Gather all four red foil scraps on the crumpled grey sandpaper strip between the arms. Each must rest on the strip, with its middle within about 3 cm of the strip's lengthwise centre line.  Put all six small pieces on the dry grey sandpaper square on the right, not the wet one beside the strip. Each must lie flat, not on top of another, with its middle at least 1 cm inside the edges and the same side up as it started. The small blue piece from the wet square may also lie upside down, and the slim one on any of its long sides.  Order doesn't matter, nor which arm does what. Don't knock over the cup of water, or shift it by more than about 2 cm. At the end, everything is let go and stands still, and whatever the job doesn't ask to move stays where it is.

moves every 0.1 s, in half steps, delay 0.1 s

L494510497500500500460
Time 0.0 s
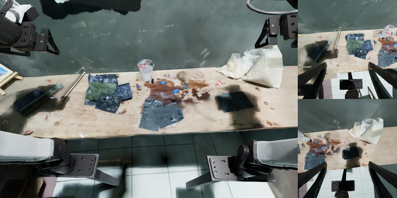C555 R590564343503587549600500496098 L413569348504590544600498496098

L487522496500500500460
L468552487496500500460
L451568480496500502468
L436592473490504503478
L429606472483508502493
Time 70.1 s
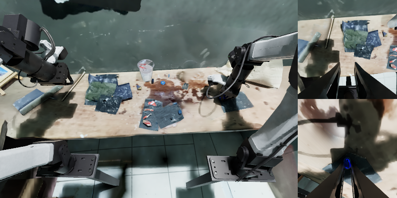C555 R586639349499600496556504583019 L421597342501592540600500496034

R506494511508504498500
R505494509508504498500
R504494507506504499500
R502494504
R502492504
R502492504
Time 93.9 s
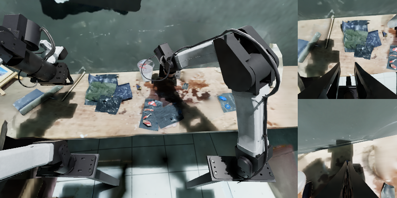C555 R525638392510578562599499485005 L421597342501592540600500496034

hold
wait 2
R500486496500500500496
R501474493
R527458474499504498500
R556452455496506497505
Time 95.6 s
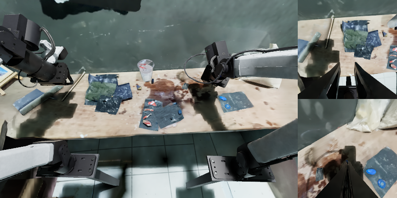C555 R579624364533577554583504445004 L421597342501592540600500496034

R619554426494526492500
R595558439494516492500
R557560459493504495500
R534560473494498497500
R516554483495496498500
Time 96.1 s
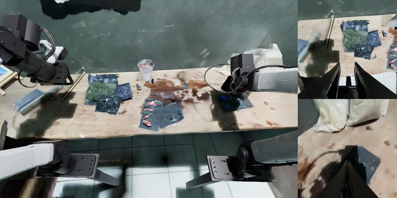C555 R597630354542576550575502434004 L421597342501592540600500496034

R510556484493498499500
R506556481488498499500
R506556477486500498500
R507550474486500498500
R508548471484500499500
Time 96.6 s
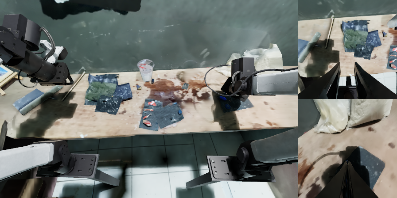C555 R597632356541574553576504436004 L421597342501592540600500496034

R507548469484500499500
R507548469484502499500
R507548467482502500500
R507548467482502500500
R507540469484502499500
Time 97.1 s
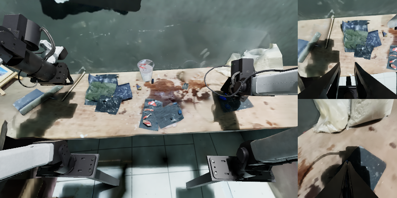C555 R598635355541575551576502435004 L421597342501592540600500496034

R502524483491500500500
R501510493
R501504497
hold
hold
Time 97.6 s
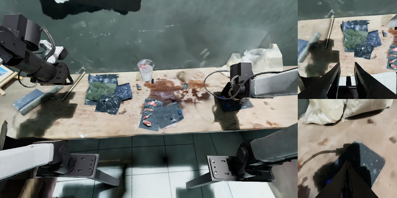C555 R598638352542577548576499435004 L421597342501592540600500496034

hold
R500500500500500500539
R500500500500500500539
R500500500500500500524
hold
hold
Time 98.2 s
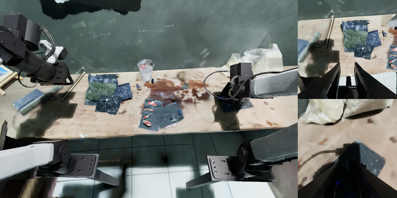C555 R598638352541577548576499435042 L421597342501592540600500496034

hold
R500486500
R500472500
R471450504500496500500
R444426509500494500500
R392422523501480502500
R360430526500470504500
R341460515496464505500
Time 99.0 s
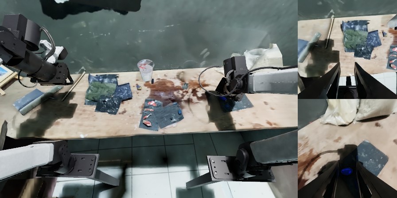C555 R583630356533578553584501446042 L421597342501592540600500496034

R338474510496460505500
R337482516499458503500
R336490518501458502500
R331488523505456502500
R326482530510456502500
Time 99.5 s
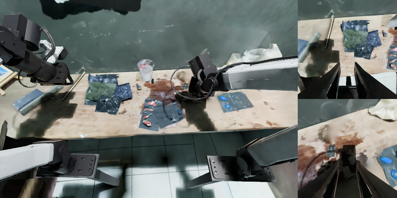C555 R549630358513580559598501478042 L421597342501592540600500496034

R321476537518454504500
R315472543522452504500
R312472542527450504500
R308470544530450502500
R316470542530454502500
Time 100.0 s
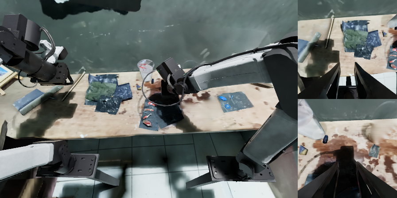C555 R515631363492575565599501511042 L421597342501592540600500496034

R327468541530460502500
R355470538524472503500
R375474534520482503500
R413480528515492503500
R439486521513498502500
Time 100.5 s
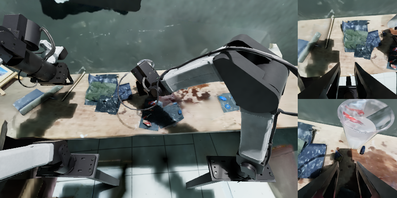C555 R489632368478569569595499530042 L421597342501592540600500496034

R464490514510500502500
R473488514508502503500
R476482510508502503500
R476476510509502504500
R478474509509502504500
